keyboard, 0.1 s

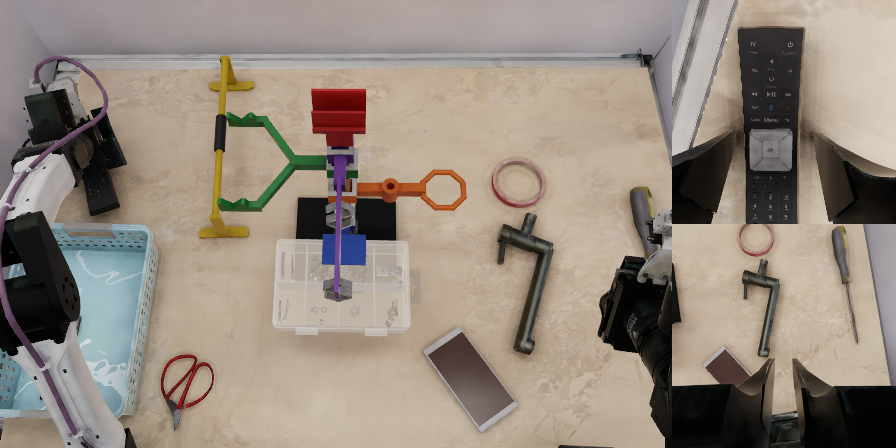R 325 724 213, 11 66 74, 99 0 -14, 17. L -447 958 541, -23 77 59, 93 1 35, 72. Camera 983, -2 92 40, 100 2 0

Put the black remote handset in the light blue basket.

L> w1 x4
